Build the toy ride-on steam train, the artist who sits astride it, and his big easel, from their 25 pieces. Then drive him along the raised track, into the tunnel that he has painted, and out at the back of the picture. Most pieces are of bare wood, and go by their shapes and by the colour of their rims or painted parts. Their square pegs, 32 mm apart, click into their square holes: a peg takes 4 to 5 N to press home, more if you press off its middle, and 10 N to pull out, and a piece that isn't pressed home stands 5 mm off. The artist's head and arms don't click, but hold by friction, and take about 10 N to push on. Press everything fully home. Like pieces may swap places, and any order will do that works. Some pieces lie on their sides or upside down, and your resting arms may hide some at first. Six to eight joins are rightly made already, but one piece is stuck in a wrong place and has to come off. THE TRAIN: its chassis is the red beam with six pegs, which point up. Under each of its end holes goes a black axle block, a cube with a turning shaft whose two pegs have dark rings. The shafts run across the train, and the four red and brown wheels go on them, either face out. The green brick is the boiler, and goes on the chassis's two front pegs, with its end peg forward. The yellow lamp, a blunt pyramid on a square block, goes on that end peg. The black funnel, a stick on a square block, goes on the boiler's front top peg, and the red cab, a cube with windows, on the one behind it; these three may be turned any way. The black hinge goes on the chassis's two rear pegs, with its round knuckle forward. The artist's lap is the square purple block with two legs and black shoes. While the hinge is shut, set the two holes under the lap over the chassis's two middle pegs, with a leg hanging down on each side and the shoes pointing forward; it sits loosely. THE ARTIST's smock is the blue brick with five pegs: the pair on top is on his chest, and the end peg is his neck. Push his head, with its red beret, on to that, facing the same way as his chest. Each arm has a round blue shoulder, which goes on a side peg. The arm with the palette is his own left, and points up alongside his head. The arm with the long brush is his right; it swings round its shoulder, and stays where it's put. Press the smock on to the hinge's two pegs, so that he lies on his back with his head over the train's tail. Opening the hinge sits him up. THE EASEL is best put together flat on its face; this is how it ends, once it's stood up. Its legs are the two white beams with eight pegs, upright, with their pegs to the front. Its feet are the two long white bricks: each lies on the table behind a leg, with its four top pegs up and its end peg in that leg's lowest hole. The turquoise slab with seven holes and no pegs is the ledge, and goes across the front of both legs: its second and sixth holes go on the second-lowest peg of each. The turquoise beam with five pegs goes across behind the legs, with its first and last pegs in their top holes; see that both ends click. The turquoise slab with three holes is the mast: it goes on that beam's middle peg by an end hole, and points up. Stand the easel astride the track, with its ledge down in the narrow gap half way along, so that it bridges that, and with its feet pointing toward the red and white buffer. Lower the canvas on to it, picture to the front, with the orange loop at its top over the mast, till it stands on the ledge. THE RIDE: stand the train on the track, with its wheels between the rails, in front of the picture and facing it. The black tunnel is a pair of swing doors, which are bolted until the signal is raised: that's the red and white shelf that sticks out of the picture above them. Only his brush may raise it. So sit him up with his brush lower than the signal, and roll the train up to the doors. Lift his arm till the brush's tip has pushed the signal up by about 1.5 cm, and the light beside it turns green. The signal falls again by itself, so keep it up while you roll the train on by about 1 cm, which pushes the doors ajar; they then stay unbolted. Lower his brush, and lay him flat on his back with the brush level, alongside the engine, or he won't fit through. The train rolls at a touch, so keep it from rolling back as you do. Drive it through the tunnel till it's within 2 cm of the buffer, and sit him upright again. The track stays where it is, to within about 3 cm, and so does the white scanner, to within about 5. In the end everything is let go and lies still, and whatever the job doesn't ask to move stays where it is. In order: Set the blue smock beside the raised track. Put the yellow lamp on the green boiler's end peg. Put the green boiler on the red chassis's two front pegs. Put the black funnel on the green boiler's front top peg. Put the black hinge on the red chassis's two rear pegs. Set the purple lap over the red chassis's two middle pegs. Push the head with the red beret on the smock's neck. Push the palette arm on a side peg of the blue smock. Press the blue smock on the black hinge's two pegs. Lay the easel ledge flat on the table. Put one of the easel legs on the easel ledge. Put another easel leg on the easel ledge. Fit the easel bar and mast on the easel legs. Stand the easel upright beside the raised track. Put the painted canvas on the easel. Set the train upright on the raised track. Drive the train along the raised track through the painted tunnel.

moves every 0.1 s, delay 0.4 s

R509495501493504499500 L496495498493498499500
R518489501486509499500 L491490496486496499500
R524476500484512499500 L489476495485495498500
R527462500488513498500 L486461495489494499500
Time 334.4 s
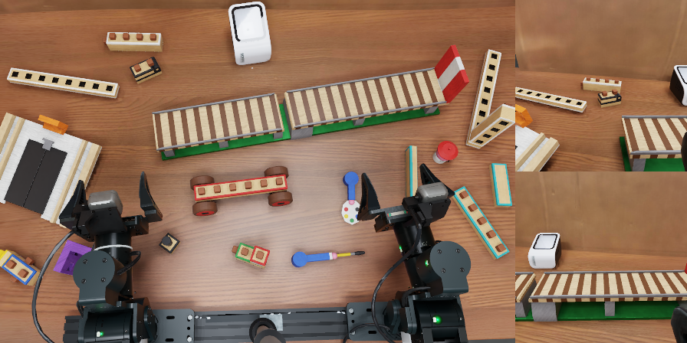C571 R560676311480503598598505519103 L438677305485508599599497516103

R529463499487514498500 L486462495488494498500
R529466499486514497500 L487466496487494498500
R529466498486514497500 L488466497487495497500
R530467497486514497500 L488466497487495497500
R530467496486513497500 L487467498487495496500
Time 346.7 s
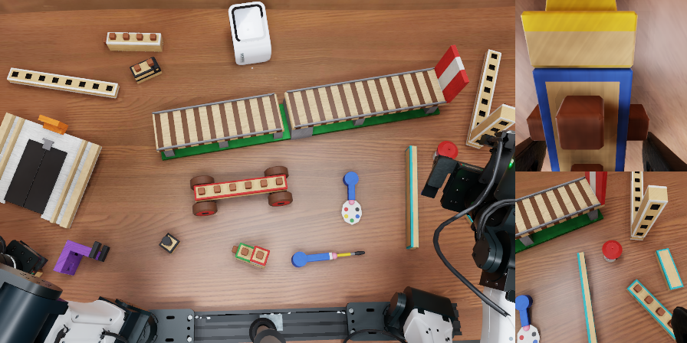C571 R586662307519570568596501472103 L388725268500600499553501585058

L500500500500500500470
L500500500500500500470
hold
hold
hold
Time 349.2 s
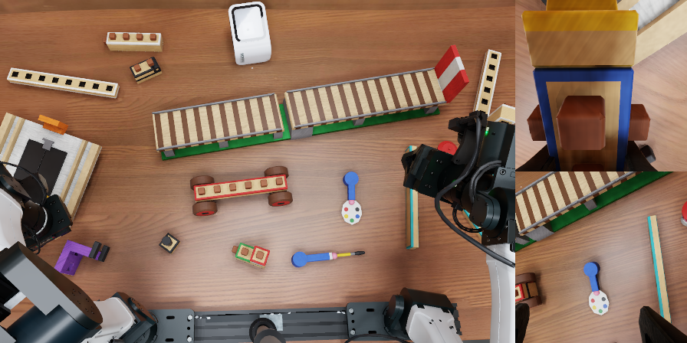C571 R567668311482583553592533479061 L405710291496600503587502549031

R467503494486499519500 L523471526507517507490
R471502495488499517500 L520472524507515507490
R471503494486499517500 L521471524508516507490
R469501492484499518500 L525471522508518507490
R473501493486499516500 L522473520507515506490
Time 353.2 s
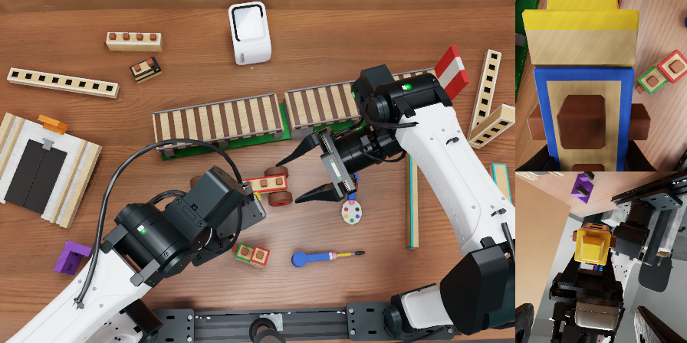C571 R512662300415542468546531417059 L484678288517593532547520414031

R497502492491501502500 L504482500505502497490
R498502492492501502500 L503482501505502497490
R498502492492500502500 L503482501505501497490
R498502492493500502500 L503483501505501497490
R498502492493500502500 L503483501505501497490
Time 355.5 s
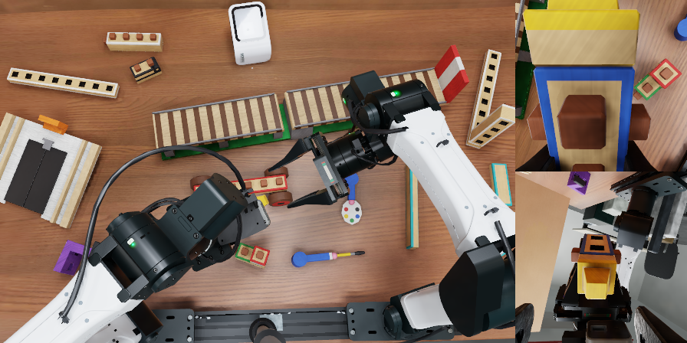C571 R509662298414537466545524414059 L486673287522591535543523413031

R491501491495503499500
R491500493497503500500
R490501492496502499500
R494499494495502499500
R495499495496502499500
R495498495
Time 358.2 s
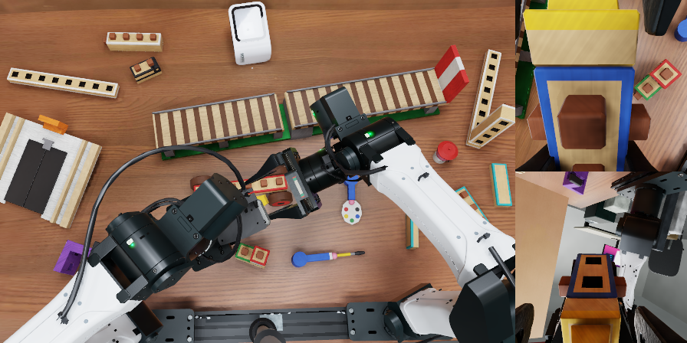C571 R499668293413535466544522413059 L486673287522591536544523413031

R500500500501500500462
R500500501501500500471 L502501498
R500500501501500500471 L502501498
R500500501501500500471 L501501499
L502501499
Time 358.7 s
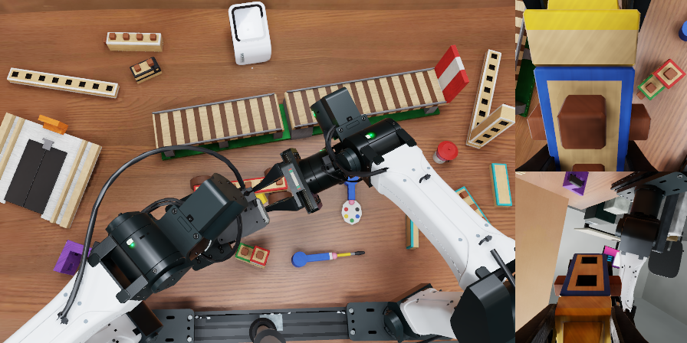C571 R499668293413536466544522413031 L485673287521591537545525414031

L502501498
L502501498
L501501499
L501501499
L502501498
L502501499
L502501499
L502501498
L501501498
L501501498
L502501498
L502501499
L501501499
L502501498
L502501498
L502501498
L501501498
L501501498
L502501498
L502501499
L501501498
L502501498
L502501498
L501501498
R501498502 L497503498499501502490
R502497503501501500490 L493506497499500504490
R503495505501502501490 L490508497499499505490
R503494505 L487509497498498506490
R504493506501502501490 L484512496498498508490
R505492508502503501490 L480514496498497510490
R505492508502503501490 L480513496498497510490
R506491509502503502490 L477515496498496511490
R507490510502503502490 L475517496497496512490
R507490510502504502490 L473518495497496513490
R507489512503504502490 L471519495497496514490
R508488512502505502490 L469520494497495515490
R509487513503505503490 L466522494497494517490
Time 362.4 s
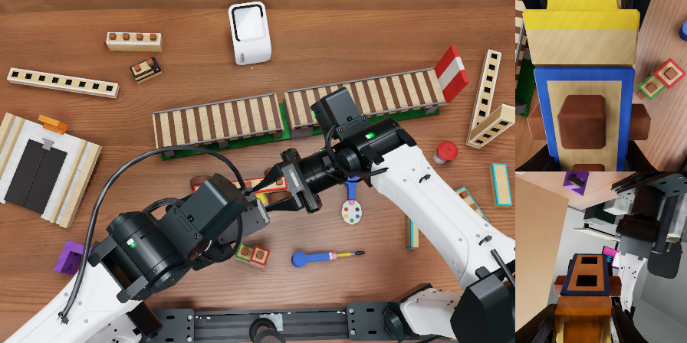C571 R499668293413536466544523413030 L485673287521591537544525414031

R509487513502505503490 L467522494497495516490
R504487506502502503490 L482515500499496509490
R500490501501500503490 L489509502500497505490
R500491500 L490509501500497504490
R500491500 L490510501499498504490
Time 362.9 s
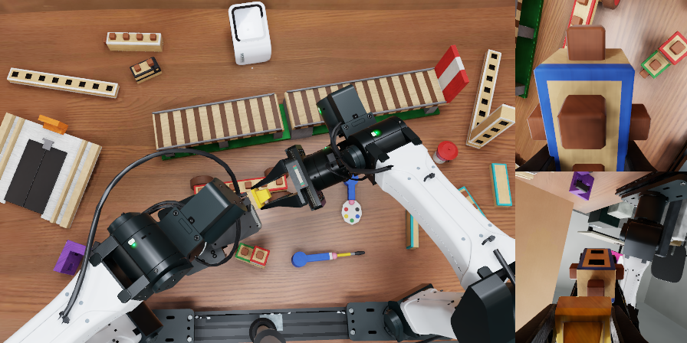C571 R502667297412537471540525412030 L479676285509594534543527414031

R500491500 L490510500499498504490
R500491500 L491510500499498504490
R500491500 L491510500499498504490
R500492499 L491510500499498504490
R500494499 L491510500499498504490
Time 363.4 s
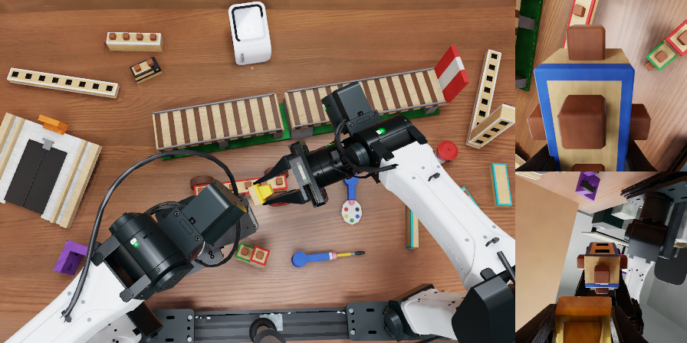C571 R502667297412537471540525412030 L478676285508593535544528415031

R500496499 L491510500499498504490
R500497499 L491510500499498504490
R500498499 L492508500499498503490
R500498499 L495504500
R500498499 L498502500
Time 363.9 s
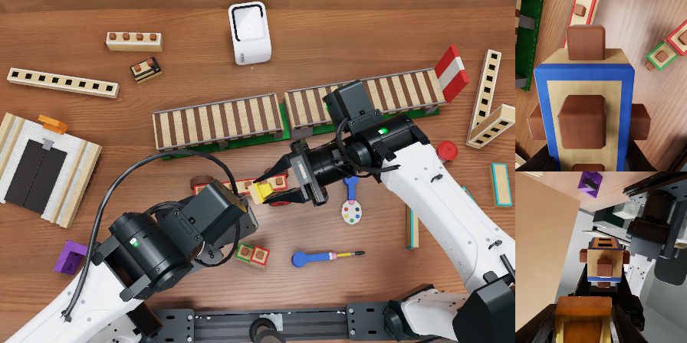C571 R502665297411536471539527412030 L478677285507594534544528415031

R500498499
R500498499 L499501500
hold
hold
hold
hold
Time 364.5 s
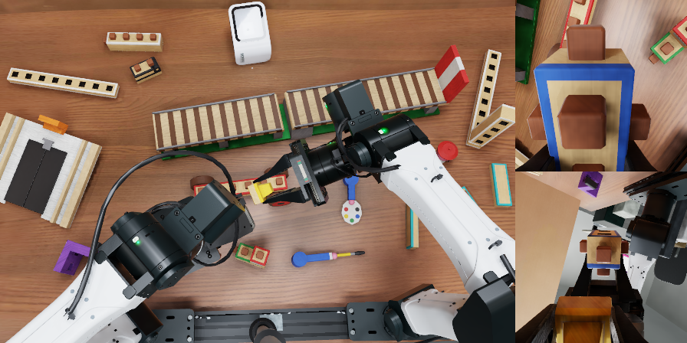C571 R501665297411536471539527412030 L476678285505594534544528415031

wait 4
L497492505499493499490
L494483511497485497490
L495482518497479495490
L500482523499476491490
L499492521498475491490
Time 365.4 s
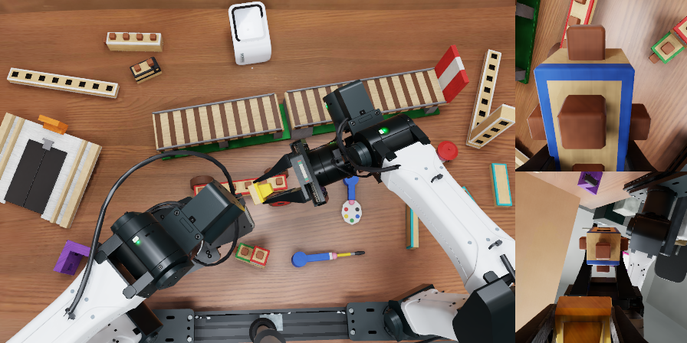C571 R502665297411535471539527412030 L475679285503594533545528415031

L498497520497475491490
L498500520497475491490
L499501521498474490490
L499503522499474489490
L499504523500474489490
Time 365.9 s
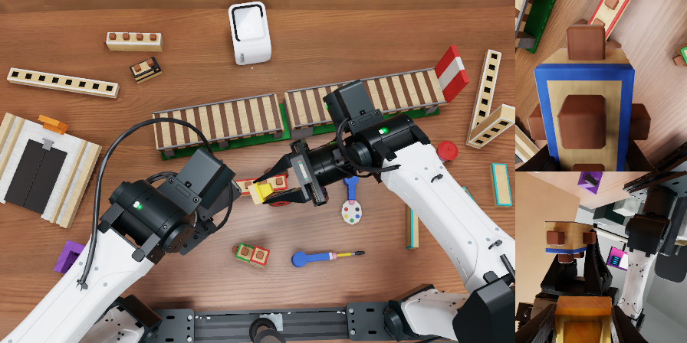C571 R502665297411535471539527412030 L470678292493596526569523432031

L497507522499474490490
L495509521498474491490
L493512519498474491490
L492513519499474491490
L491516516499474491490
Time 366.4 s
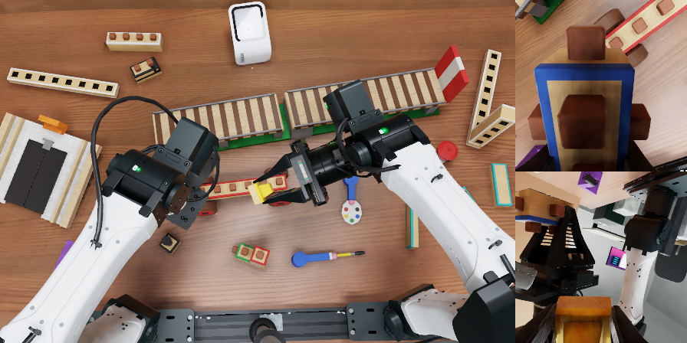C571 R502665297411535471539527412030 L464683300491598519590516459031

L489520513497474492490
L488523510496474492490
L487524509496474493490
L486525508496473493490
L486525507496473493490
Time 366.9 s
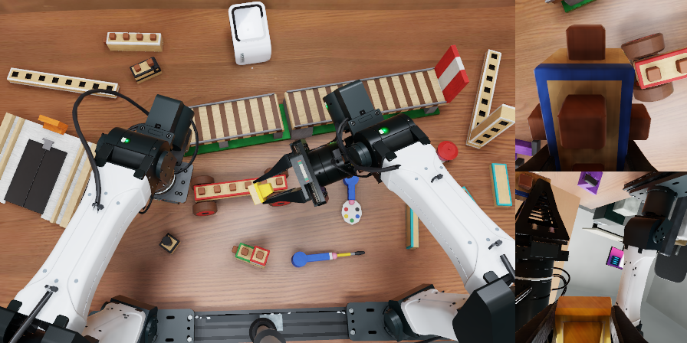C571 R502665297411535471539527412030 L457690307491599513599510492031

L485527505496473493490
L485527504497474493490
L485530502497474493490
L485532502496474493490
L492534501497481494490
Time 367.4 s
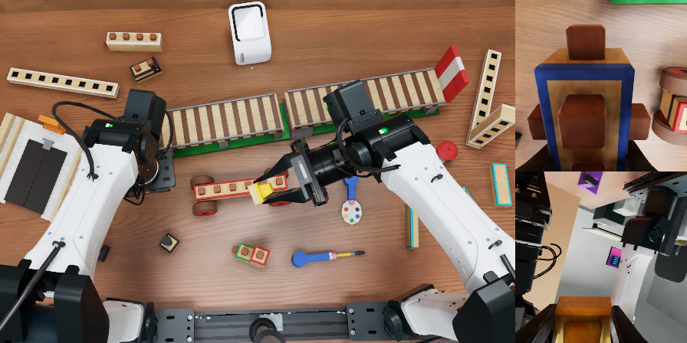C571 R502665297411535471539527412030 L448700310492600505596506526031

L500532501499489495490
L505527499499495496490
L506522500499497496490
L505518501500498496490
L505515501500498497490
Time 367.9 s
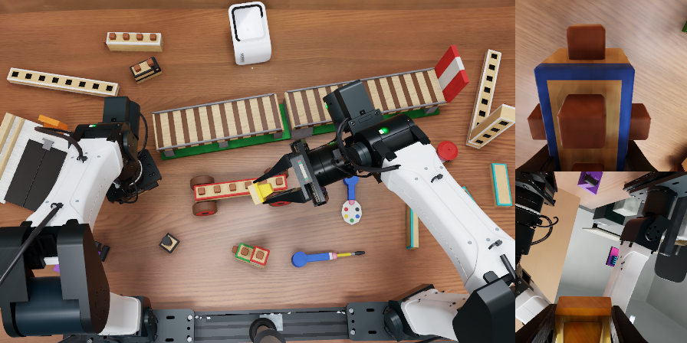C571 R502665297411535471539527412030 L441714311496600500586504551031

L505512501500498497490
L505511501500498497490
L505511501500499497490
L505511501500499497490
L505511501500499497490
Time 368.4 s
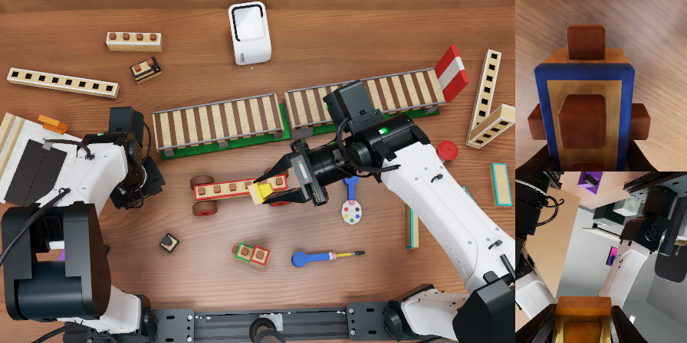C571 R502665297411535471539527412030 L441721310497600499585504553031

L505508502501499497490
L505505501501499497490
L504503502501499497490
L504502502500499497490
L505502502
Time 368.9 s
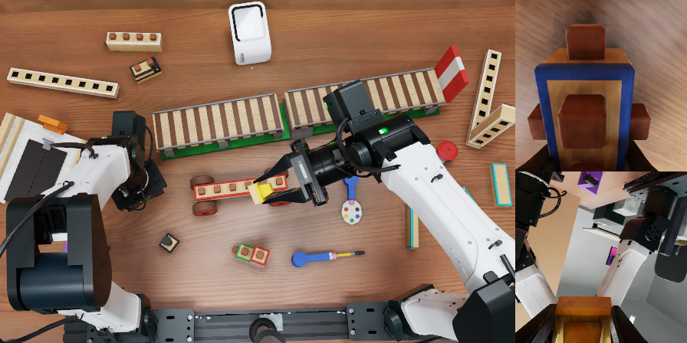C571 R502665297411535471539527412030 L441724310497600499585504553031

L505502502
L505502502
L504502502
L505502502
L505502502
L504502502
L504502502
L504502502
L505502502
L504502502
L504502502
L504502502
L504502502
L504502502
L504502502500500498527
L504502502500500498527
L504502502500500498522
L503499503
L502498503
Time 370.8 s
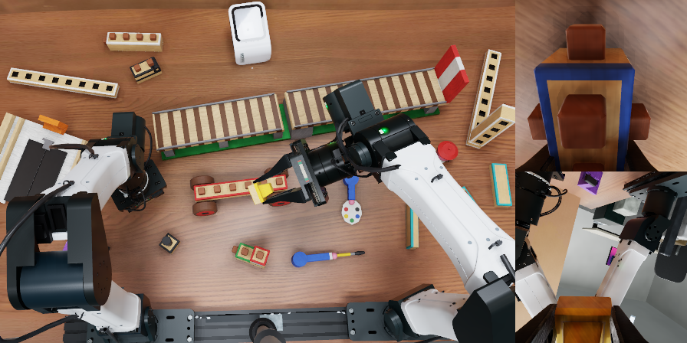C571 R502665297411535471539527412031 L441725310497600499584503554034

L501498503
L501498503
L501498503
L501498503
L501498503
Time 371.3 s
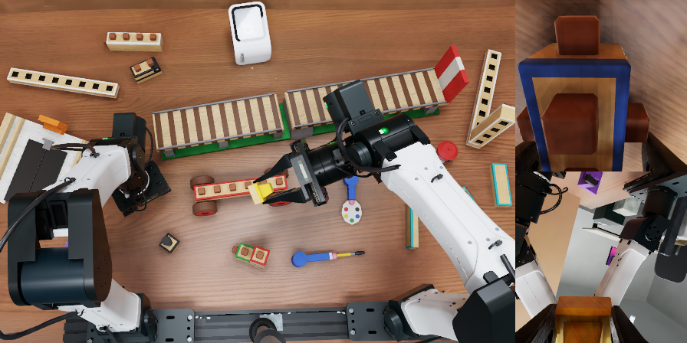C571 R502665297411535471539527412031 L442726310499600498584502554057

L501498503
L501498503
L501498503
L501498503
L500498502
L500498502
L500498502
L500498502
L500498502
L500498502
L500498502
L500498502
L500498502
L500498502
L500498502
L500498502
L500499502
L500498502
L500498502
L500499502
L500499502
L499484501
L498470501501500501500
L497457503
L497454506504500502500
L507462506501508503500
L517470505499516503500
L525476504497523504500
L525479503497526504500
L524481502497527505500
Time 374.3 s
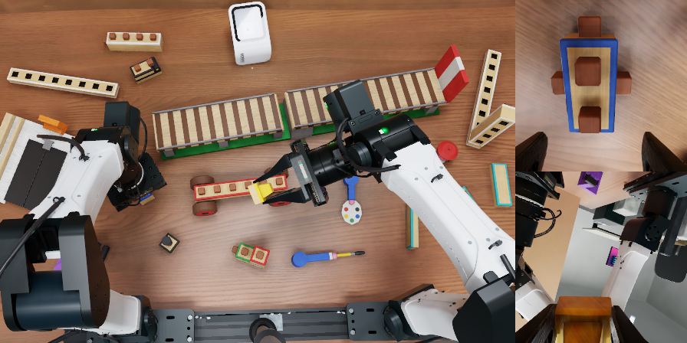C571 R502665297411535471539527412031 L442712310499600498584502554057

L523484501496527506500
R507487504504503502490 L521488499495525506500
R514475508509506504490 L518493499495523506500
R517467509512507505490 L513497498495520506500
R518462507514508505490 L514497497495520506500
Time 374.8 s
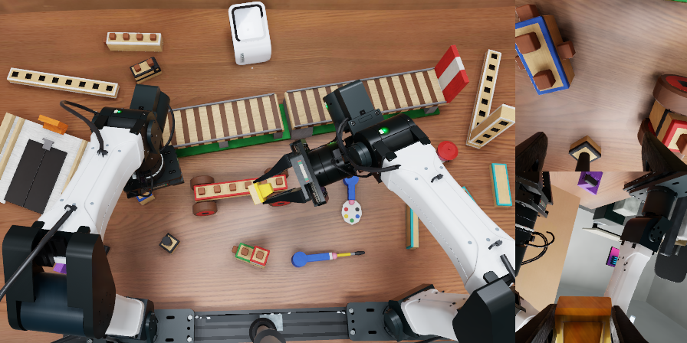C571 R502665297411535471539527412031 L455702311497600496597504524057

R519463506515508505490 L515497497495520506500
R518467504513507504490 L514498498496519506500
R519466502514508504490 L514499497496519506500
R520466500515508504490 L515499496495520507500
R518469499514507504490 L513499497496518506500
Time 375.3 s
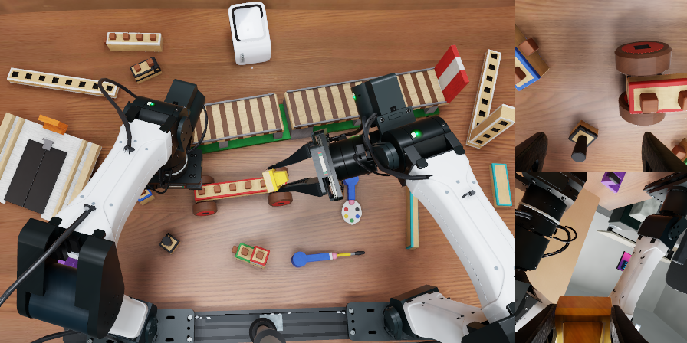C571 R508653300407533486528541413031 L464699310492599493600508498057

R518468496515507503490 L514500497496519506500
R519467494515508503490 L515500495495521507500
R516471494513506503490 L513501495496519507500
R516469490515507502490 L514502495496520507500
R517469488515508502490 L515501494495521507500
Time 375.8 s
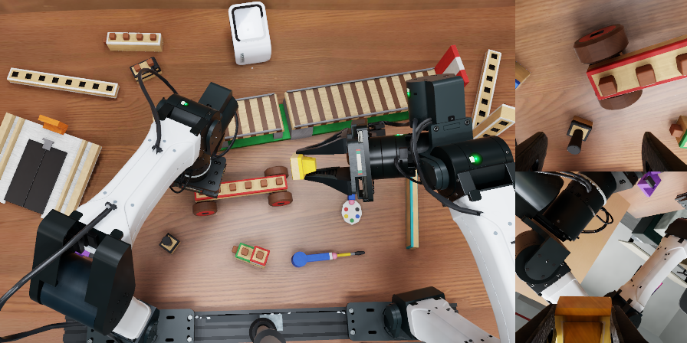C571 R517640301405530503515557419031 L472697308487599492596510475057

R514475489513506501490 L512502496496518506500
R514473484514507501490 L514503495496519506500
R515473483516508501490 L515503493496522507500
R512478486513506501490 L513503494496519507500
R510476481515506500490 L513503493496520507500
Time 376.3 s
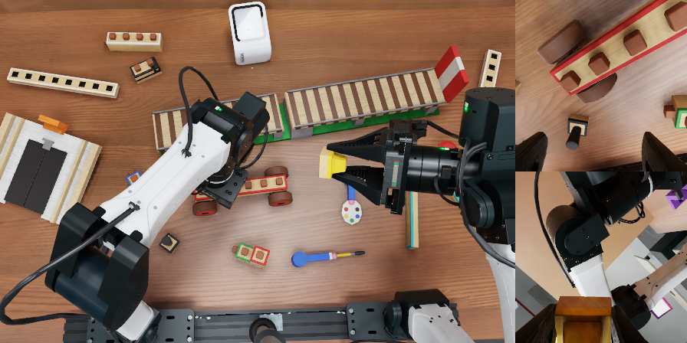C571 R525627297405524521503572431031 L480697305482598491587512451057

R511476478515507499490 L515504492496521508500
R508482484512506499490 L512504494497518507500
R502487490510501499490 L513505492496519507500
R499495497505499500490 L514504490496522508500
R500500504 L520505487496526509500
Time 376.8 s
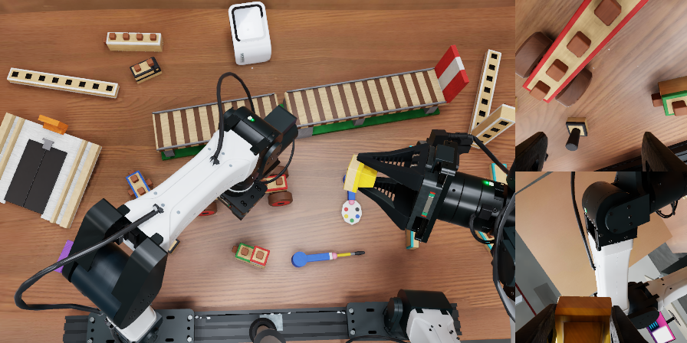C571 R531618290409519538494583444031 L488697301476597492572512432057

R500501504 L521507485495527509500
R500503503 L520508485495527509500
R500503504 L519508485496527510500
R500503504 L519507483496528510500
R500503504 L518507483496528510500
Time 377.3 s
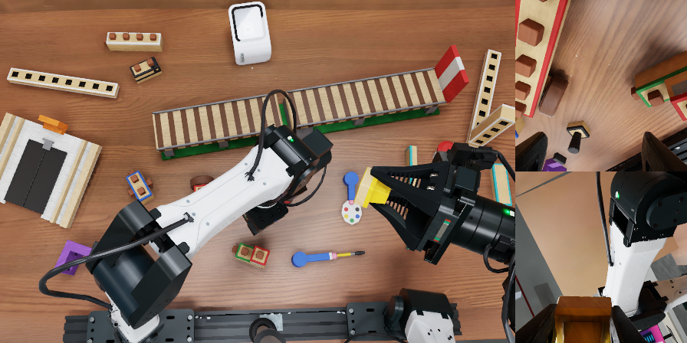C571 R532613286410516541494588453031 L497698295470595495550512414057

R500504504 L517507482496528510500
R500504504 L517508481496528510500
R500504504 L516508480496528510500
R500504504 L516508479496527511500
R501504504 L514507479497527511500
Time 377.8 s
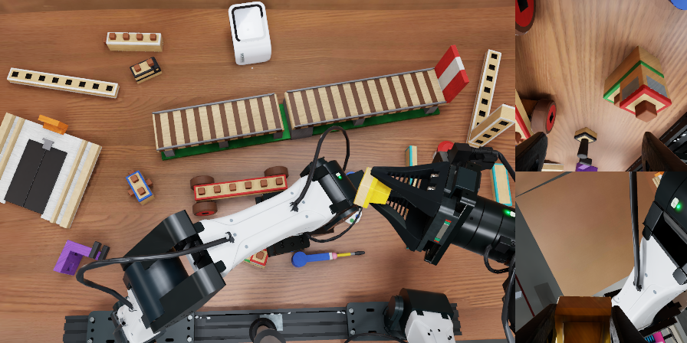C571 R532613286410516541494588453031 L506700286462592502517509402057

R501504504 L512507481498525510500
R500504503 L508505487498520509500
R500504503 L500509496499513507500
R500504503 L495513502500509506500
R500504503 L492516503501506506500
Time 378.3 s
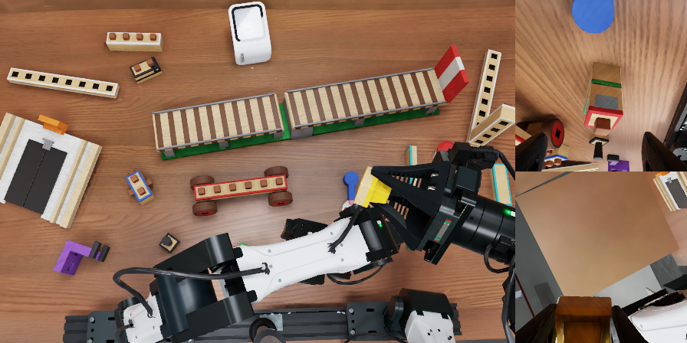C571 R532613286410515542494588454031 L514702275457590511482503402057

R500504503 L488517502501505507500
R500504503 L487516501500505507500
R500504504 L488516501500505507500
R500504503 L488515501500505507500
R501505504 L488515502501504506500
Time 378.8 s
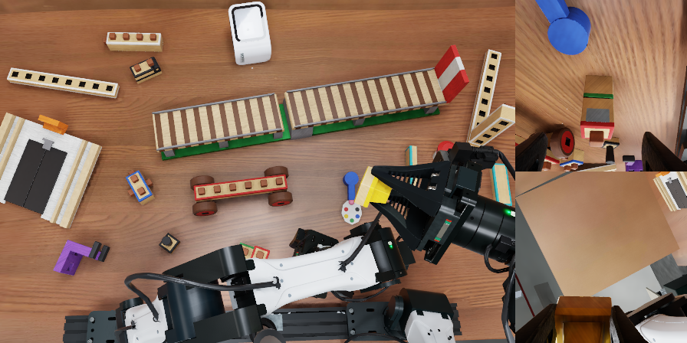C571 R532613286410515542494588454031 L515705274457589514473502404057

R501505504 L488512502501504506500
R500504503 L489509501501503506500
R500504503 L491506501501503506500
R500504503 L492506501501503506500
R500505503 L492506501501503505500
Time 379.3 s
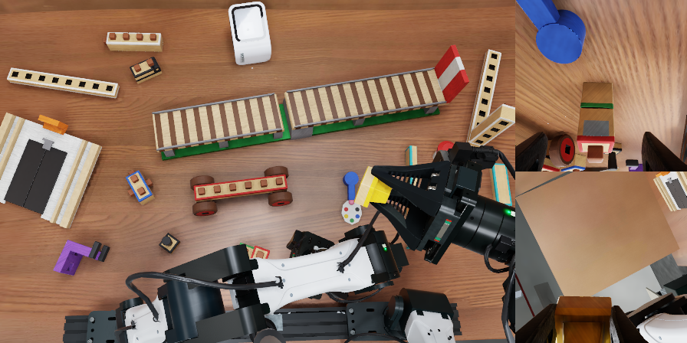C571 R532613286410515542494588454031 L514708274456589515471502404057

R500504503 L492506501501503505500
R500504503 L492506501501503506500
R500503503 L491506501501503506500
R500503503 L492506501501503505500
R500503503 L492506501500502505500
R501503503 L492506501500502506500
R501503503 L492506501500502506500
R500503503 L492506501500503505500
R500503503 L492506501500503505500
R500503503 L492506501500502505500
R500503503 L492506501501502505500
R500503503 L492506501501502505500
R501503503 L492506501501502505500
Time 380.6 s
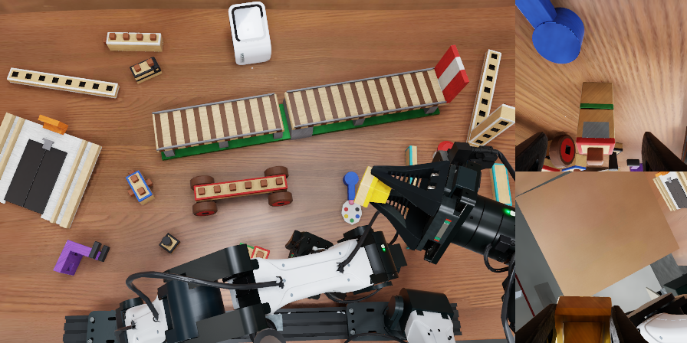C571 R532613286410515541494588453031 L514708274456589515470501405057

R501503503 L492506501501502505500
R500503503 L492506501501502505500
R500503503 L493506501500502505500
R500503503 L495505500500502504500
R500503503 L496504500500501503500
R501503503 L497502500
R501503504 L498502499
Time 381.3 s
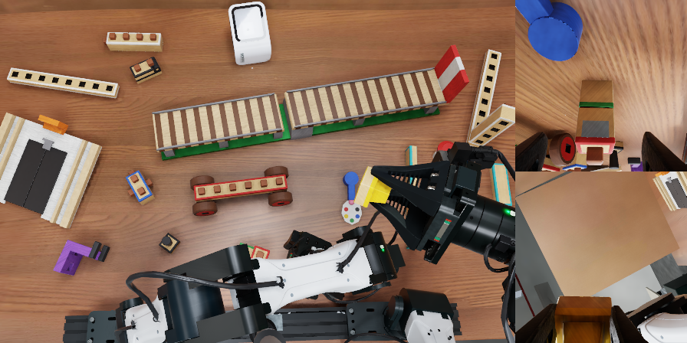C571 R532613286410515541494588453031 L513709274455588516469502405057

R500503503 L498502499
R500503503 L493513501
R500503503 L488523503
R501503503 L487519503499501503500
R501503503 L487517504499501503500
R500503503 L489517506
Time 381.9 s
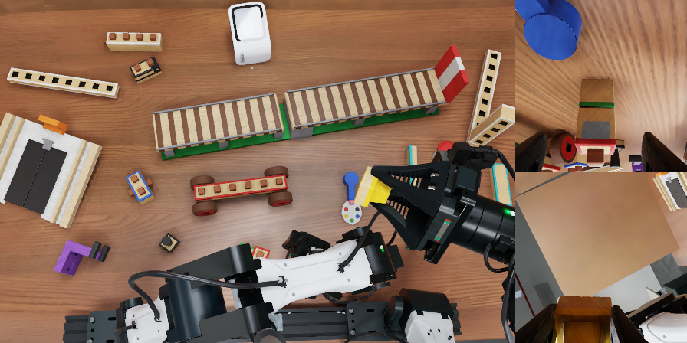C571 R532613286410515541494588453031 L512710275454587517469502405057

R500503503 L486518506
R500503503 L488512505
R500504503 L490510505
R501503503 L492510505
R501503504 L491511505
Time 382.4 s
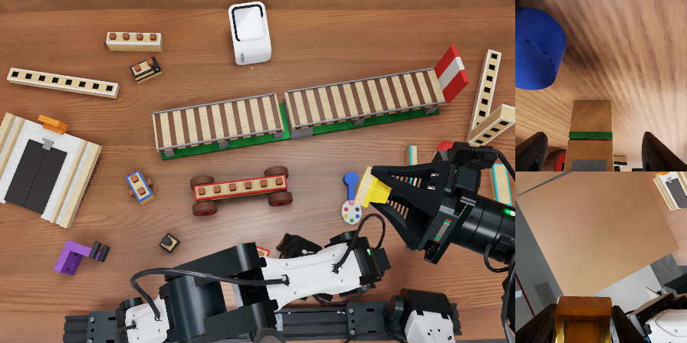C571 R532613286410515541494588453031 L509718275454587517467502405057

R500503503 L491510505
R500503503 L491510504
R500503503 L491510504
R501503503 L491510504
R501503503 L492507504
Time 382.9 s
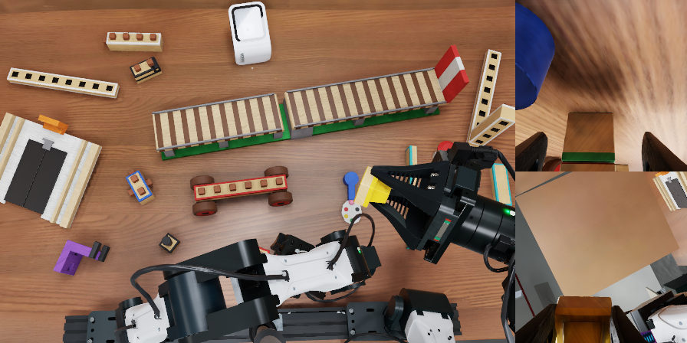C571 R532613286410515541494588453031 L506722276454587517467501406057

R500503503 L494505503
R500503503 L495503503
R500503503 L496503503
R501503503 L496503503
R501503503 L496503503
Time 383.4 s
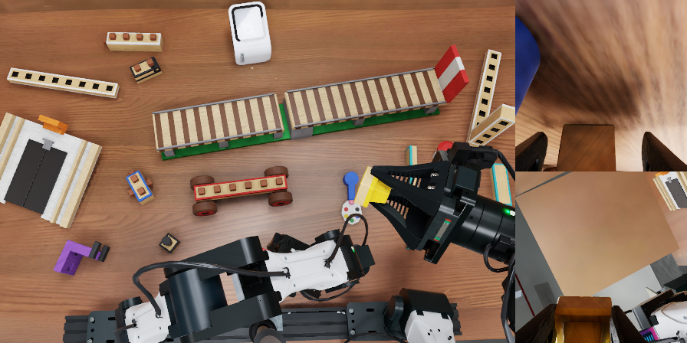C571 R532613286410515541494588453031 L505724276454587517467501406057

R500503503 L496503503
R500503503 L496503503
R500503503 L496502502
R500503503 L498501501
R501503503
R501503503
R500503503
R500503503
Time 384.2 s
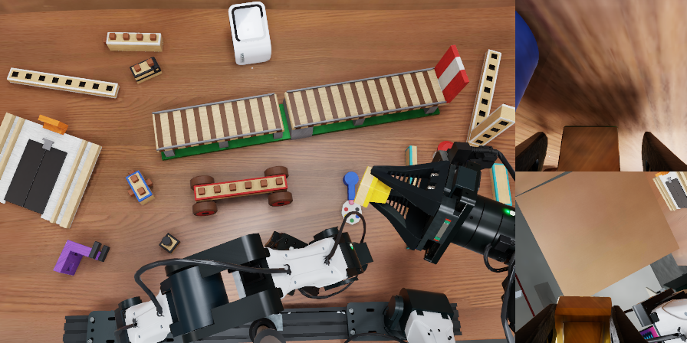C571 R532613286410515541494588453031 L504725277453587517468501405057

R500503503
R501503503
R501503503
R500503503
R500503503
R500503503
R500503503
R501503503
R501503503
R500503503
R500503503
R500503503 L500500500500501500460
R501503503 L500500500500501500460
R501503503 L500500500500500500464
R500503503 L500500500500500500470
R500503503 L500500500500500500470
R500503503 L500500500500500500470
R501503503
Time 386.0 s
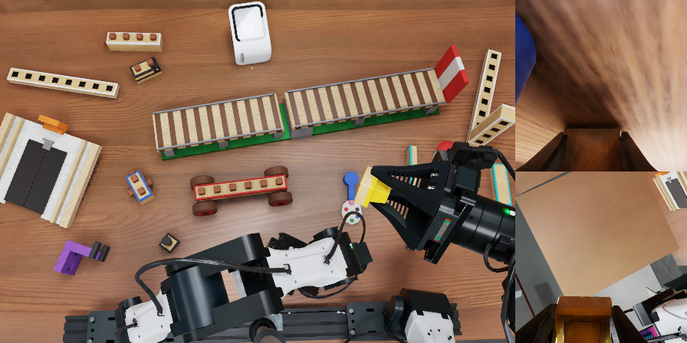C571 R532613286410515541494588453031 L504725277453586517467500406031

R501503503
R500503503
R500503502
R500503502
R500502502
R500502502
R501502503
R501502503
R500502502
R500502502
R500502502
R500502502
R500502502
R501502502
R501502502
R500502502
R500502502
R500502502
R500502502
R500502502
R500502502
R501502502
R501502502
R500502502
R500502502 L500485500
R500502502 L500470500
R500502502 L502472500
R500502502 L507476505500492492490
R500502502 L503481507499484490490
R501502502 L498483507496477489490
R501502502 L498483504495474488490
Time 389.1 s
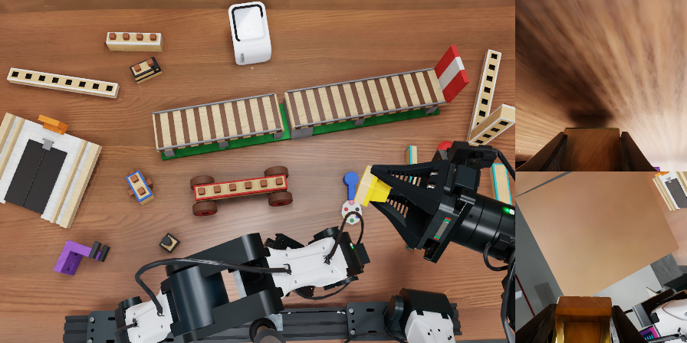C571 R532614286410515541494588453031 L501721276448584515467497406031

R500502502 L499483500494473488490
R500502502 L499484499494473488490
R500502501 L500484498494472488490
R500502502 L500484498494472489490
R500502502 L500484497494472489490
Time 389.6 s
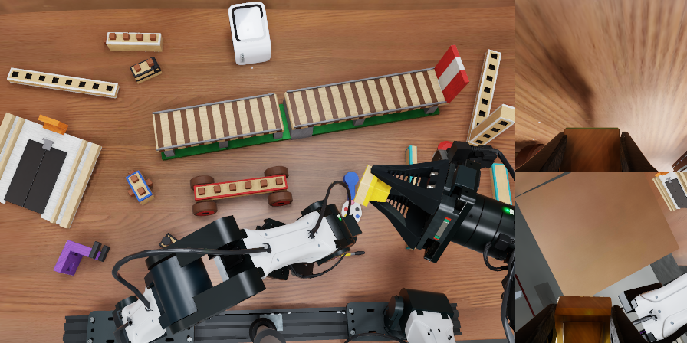C571 R532614286410515541494588453031 L497718280452588500491495401031

R500502502 L501485497494472489490
R501502502 L501484497494472489490
R501502502 L500484497493472489490
R500502502 L500484496493472490490
R500502501 L500484496492472490490
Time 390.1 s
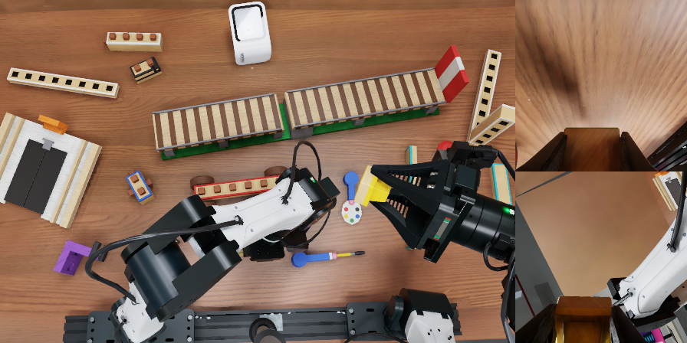C571 R532614286410515541494588453031 L495715283464591480524488404031

R500502501 L501484495492472490490
R500502502 L501484496492472490490
R500502501 L502483497492472489490
R500502502 L502483498492472489490
R500502502 L503482499492472489490
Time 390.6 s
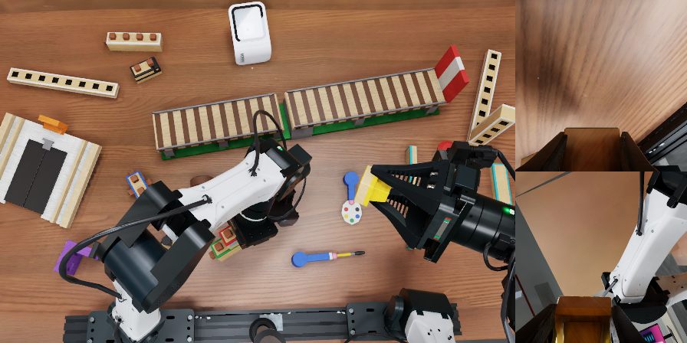C571 R532614286410515541494588453031 L492712286482592465553479418031

R500502502 L504482500493472489490
R501502502 L505481501493472488490
R501502502 L505481503493472488490
R496511513504498495490 L506481504493474488490
R492521524508497490490 L506482505494476488490
